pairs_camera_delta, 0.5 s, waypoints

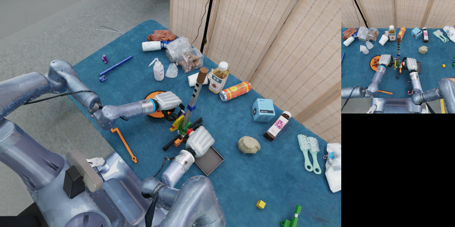R 83 80 812, -33 -24 91, 75 -66 9, 30, tips -8 95 117, -22 122 143, -24 79 88, -41 80 80, -57 82 66. L 24 18 848, 36 72 60, 76 -59 26, 21, tips 0 98 118, 19 117 147, 19 78 80, 37 82 73, 54 83 64. Camera 850, 0 -46 -89

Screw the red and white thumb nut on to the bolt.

R: position x=-2 y=-2 z=+1 rotation rx=-13.3 ry=-14.5 rz=+7.7 grip=-30 thumb thumb_x=+0 thumb_y=-1 thumb_z=+1 index index_x=+0 index_y=+0 index_z=+0 ring ring_x=+0 ring_y=+0 ring_z=+0 | L: position x=+0 y=+1 z=-1 rotation rx=-0.5 ry=+0.2 rz=-0.5 grip=-21 thumb thumb_x=+0 thumb_y=+0 thumb_z=+1 index index_x=+0 index_y=+0 index_z=+0
